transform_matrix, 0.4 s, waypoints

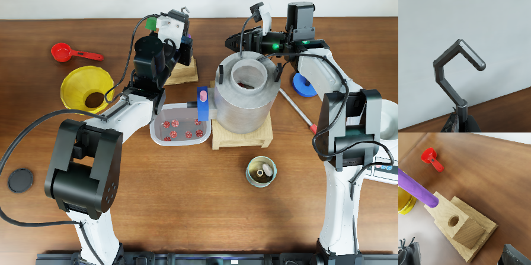R 570 -48 142, 30 89 -33, 68 -45 -58, 41. L 560 77 223, 92 -38 -13, -38 -92 1, 6. Camera 30 33 898, 35 1 -94, 1 -100 -1
right matrix: 0.669 0.680 0.301 0.570 0.052 -0.447 0.893 -0.048 0.742 -0.581 -0.334 0.142; gripper: 0.041
left matrix: 0.123 -0.381 0.916 0.560 -0.045 -0.925 -0.378 0.077 0.991 0.005 -0.131 0.223; gripper: 0.006

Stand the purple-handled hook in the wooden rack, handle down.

right matrix: 0.640 0.715 0.283 0.573 0.060 -0.413 0.909 -0.044 0.766 -0.564 -0.307 0.146; gripper: 0.042
left matrix: 0.158 -0.381 0.911 0.557 -0.059 -0.925 -0.376 0.082 0.986 0.005 -0.169 0.206; gripper: 0.000
